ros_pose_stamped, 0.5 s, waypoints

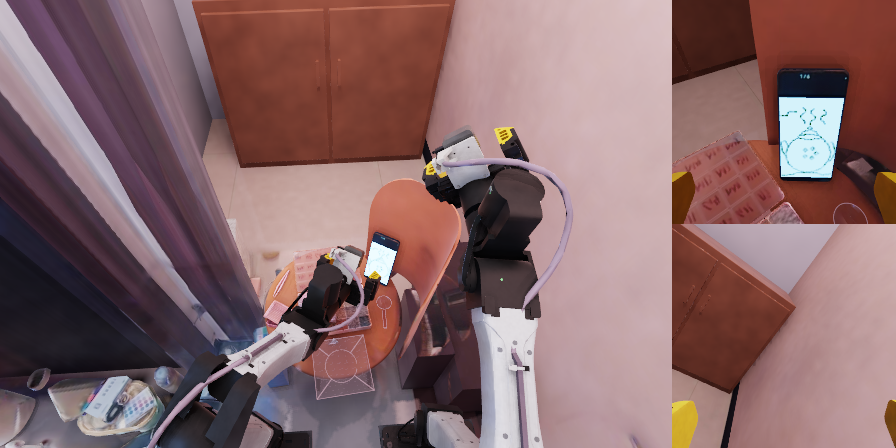R 343 -224 533, 99 -9 9, -13 -78 61, 93. L 353 -45 181, 81 -49 -33, -52 -85 0, 93. Camera -111 17 894, 65 -3 -76, -6 -100 -2
right_pose: {position: {x: 0.3425, y: -0.2240, z: 0.5328}, orientation: {x: 0.646, y: 0.189, z: 0.689, w: 0.270}}
right_gripper: {position: 0.0935}
left_pose: {position: {x: 0.3528, y: -0.0445, z: 0.1814}, orientation: {x: 0.784, y: -0.220, z: 0.559, w: 0.156}}
left_gripper: {position: 0.0929}

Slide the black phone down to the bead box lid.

right_pose: {position: {x: 0.3425, y: -0.2240, z: 0.5329}, orientation: {x: 0.646, y: 0.189, z: 0.689, w: 0.270}}
right_gripper: {position: 0.0937}
left_pose: {position: {x: 0.3498, y: -0.0419, z: 0.1953}, orientation: {x: 0.770, y: -0.224, z: 0.573, w: 0.166}}
left_gripper: {position: 0.0940}
